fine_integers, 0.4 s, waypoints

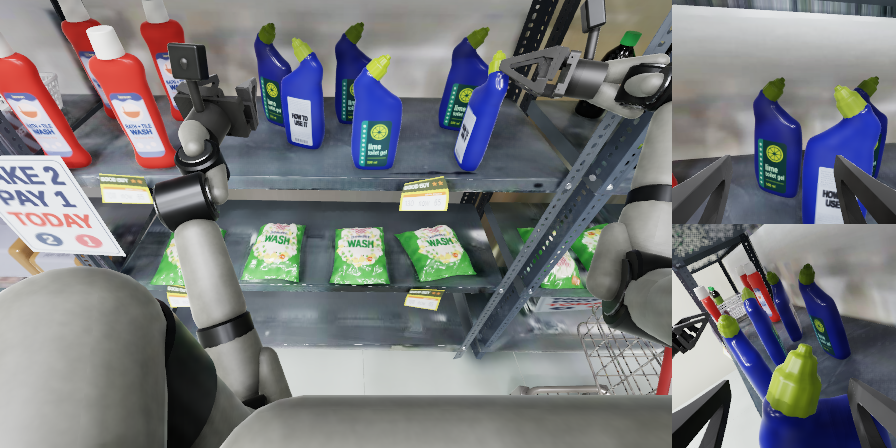R 649 -233 204, 46 89 -2, 82 -43 -39, 73. L 617 227 189, 96 -19 18, -20 -98 1, 65. Base. Camera 66 60 419, 70 0 -71, 0 -100 0
64867,-23324,20366,-16388,-5927,-12602,7337,61652,22653,18909,19076,-1811,22843,6455,0,0,0

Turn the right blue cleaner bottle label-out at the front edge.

65434,-22494,20209,-16292,-5904,-12637,2337,61657,22650,18884,19104,-1808,22821,6621,-3,0,-4
